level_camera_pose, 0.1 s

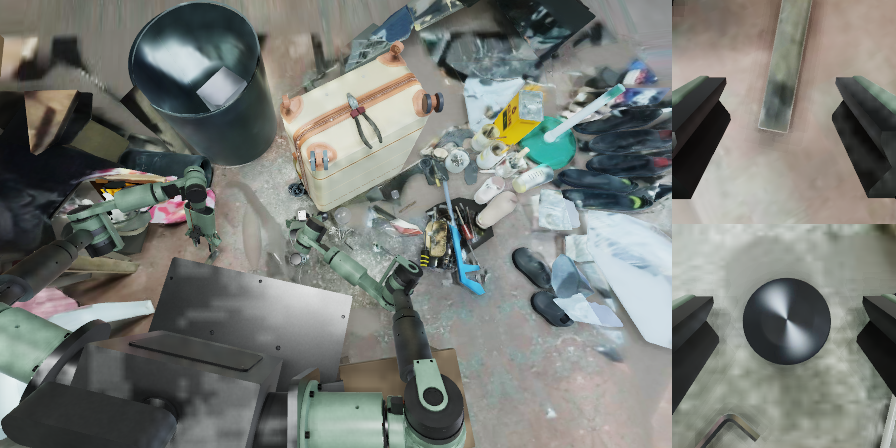R -116 1285 323, -6 87 50, 99 -1 14, 63. L -469 1190 192, -18 85 -50, -94 0 35, 49. Camera 1311, 1 97 23, 100 -1 0
R471821331494587550599499514063 L383798298482585450406500535049

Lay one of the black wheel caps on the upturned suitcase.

R471824332493587550599499514063 L383798298482585450406500535050
